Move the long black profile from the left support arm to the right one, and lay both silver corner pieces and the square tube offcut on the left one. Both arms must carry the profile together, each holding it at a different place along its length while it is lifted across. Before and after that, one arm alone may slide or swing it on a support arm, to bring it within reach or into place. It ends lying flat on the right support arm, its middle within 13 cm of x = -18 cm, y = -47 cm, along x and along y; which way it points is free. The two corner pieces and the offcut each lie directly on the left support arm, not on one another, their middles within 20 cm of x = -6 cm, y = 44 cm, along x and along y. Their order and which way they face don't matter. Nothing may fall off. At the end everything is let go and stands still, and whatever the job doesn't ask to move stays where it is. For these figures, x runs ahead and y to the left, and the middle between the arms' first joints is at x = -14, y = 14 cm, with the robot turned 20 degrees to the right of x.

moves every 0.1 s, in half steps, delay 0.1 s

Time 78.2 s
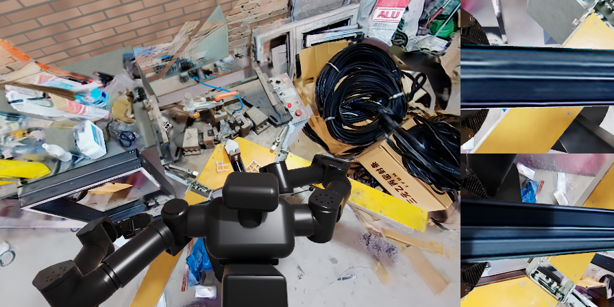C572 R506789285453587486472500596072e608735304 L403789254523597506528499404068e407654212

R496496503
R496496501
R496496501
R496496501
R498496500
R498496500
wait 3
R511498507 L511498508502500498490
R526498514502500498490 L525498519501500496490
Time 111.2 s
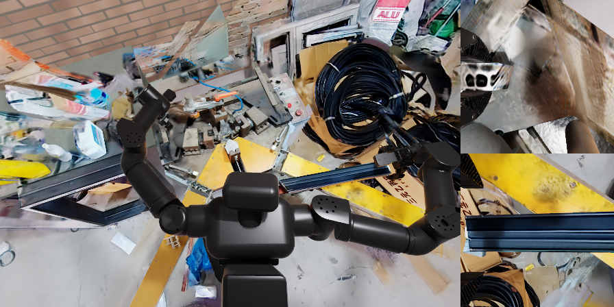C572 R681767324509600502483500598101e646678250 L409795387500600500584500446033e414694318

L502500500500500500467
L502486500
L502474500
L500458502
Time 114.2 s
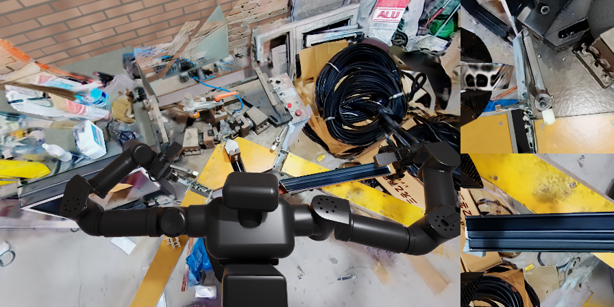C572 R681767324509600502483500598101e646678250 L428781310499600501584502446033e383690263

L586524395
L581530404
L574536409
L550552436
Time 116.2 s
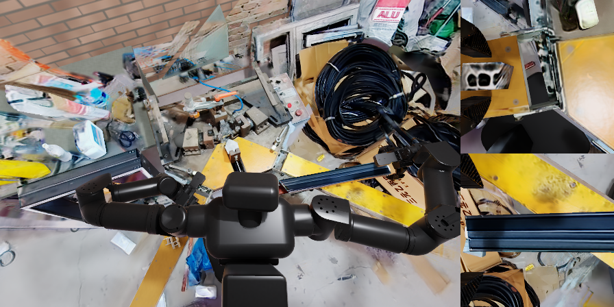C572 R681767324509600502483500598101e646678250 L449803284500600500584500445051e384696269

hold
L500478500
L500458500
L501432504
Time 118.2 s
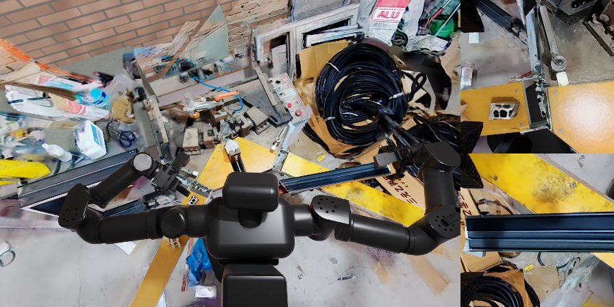C572 R681767324509600502483500598101e646678250 L436773298500600500584500446105e382691257

hold
hold
hold
hold
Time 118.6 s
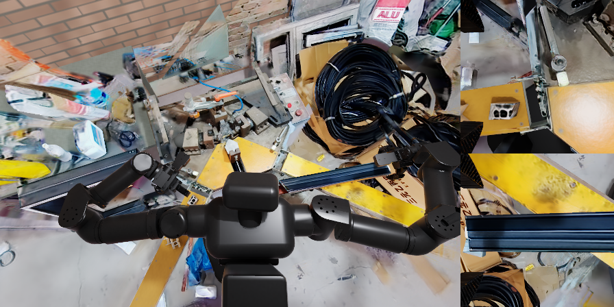C572 R681767324509600502483500598101e646678250 L436773298500600500584500446105e382691257

hold
hold
hold
hold
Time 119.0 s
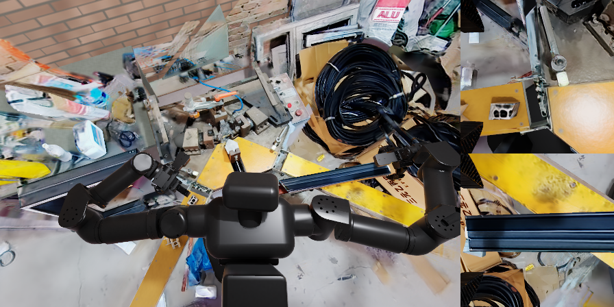C572 R681767324509600502483500598101e646678250 L436773298500600500584500446105e382691257

done
